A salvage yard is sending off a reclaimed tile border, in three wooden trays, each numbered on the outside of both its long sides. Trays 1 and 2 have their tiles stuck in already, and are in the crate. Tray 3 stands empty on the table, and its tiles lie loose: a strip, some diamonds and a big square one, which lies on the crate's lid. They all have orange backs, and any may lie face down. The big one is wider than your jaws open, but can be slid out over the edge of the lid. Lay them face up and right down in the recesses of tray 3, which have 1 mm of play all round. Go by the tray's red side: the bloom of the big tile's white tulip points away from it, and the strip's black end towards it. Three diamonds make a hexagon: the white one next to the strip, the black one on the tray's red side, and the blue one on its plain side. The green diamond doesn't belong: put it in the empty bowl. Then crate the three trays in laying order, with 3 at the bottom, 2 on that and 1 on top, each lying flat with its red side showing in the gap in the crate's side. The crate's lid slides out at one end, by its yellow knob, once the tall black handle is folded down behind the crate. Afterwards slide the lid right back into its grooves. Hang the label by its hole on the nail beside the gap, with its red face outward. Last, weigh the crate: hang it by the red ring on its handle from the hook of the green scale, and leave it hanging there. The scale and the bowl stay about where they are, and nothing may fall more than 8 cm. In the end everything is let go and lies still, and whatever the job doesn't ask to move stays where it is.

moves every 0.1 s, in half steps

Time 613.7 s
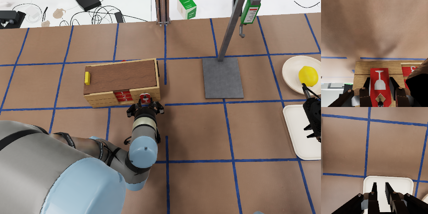C565 R605657300500600500491500600019 L475687347493559581400500491039

hold
hold
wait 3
L500500500502500499515
L501500497502498499515
L502498487502498499515
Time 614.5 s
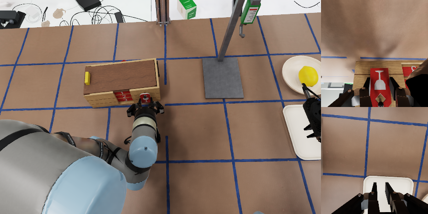C565 R605657300500600500491500600019 L475687347493558581400500491039

L503494476502498499515
L503492464500500500514
L504490457
L505486454
L505482454501504502518
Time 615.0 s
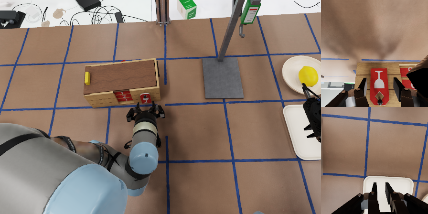C565 R605657300500600500491500600019 L476686342492558581400500491053

L502478453500508504518
L501478461500510504518
L499476473500516509518
L497476486500522512507
L495476496499526514500
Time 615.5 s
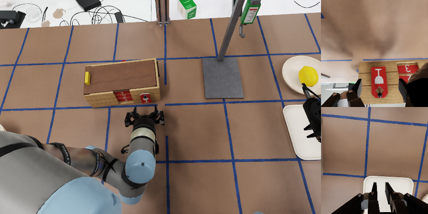C565 R605657300500600500491500600019 L476683337496558581400497497072

L492474502499530514500
L490470508499536519500
L487466514498544522500
L489470513499538519500
L488468516498542522500
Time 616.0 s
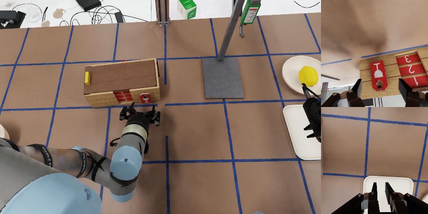C565 R605657300500600500491500600019 L474679339505559581402487516072

L486468517499546523500
L487474514497538520500
L486472517498542522500
L485470519496544523500
L488476516497538520500
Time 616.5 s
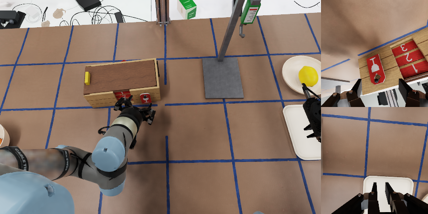C565 R605657300500600500491500600019 L472675341516561578410477536072

L487474518498542522500
L485472519499544523500
L488476516499538519500
L485474519498542522500
L486472524498544522500
